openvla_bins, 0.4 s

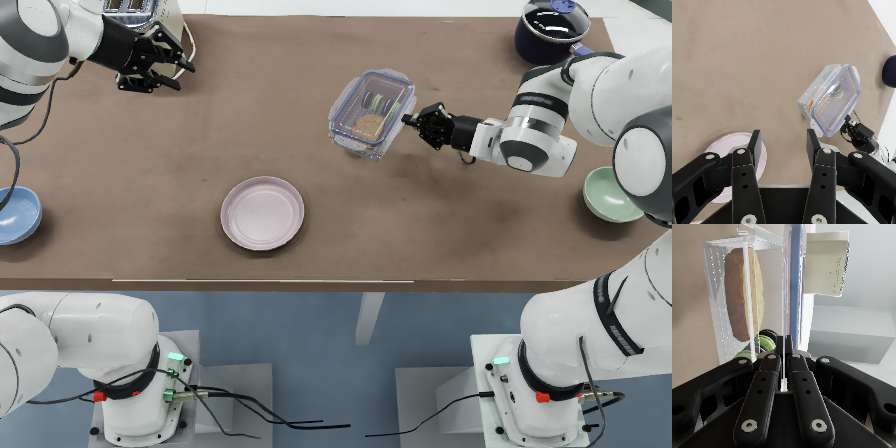R 162 -236 1042, -86 -32 41, -20 -53 -83, 4. L -284 -273 849, 58 12 80, 71 -56 -43, 45. Camera 911, 1 -45 -89

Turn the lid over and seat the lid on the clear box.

128 131 135 128 128 128 0 128 128 128 128 128 128 131
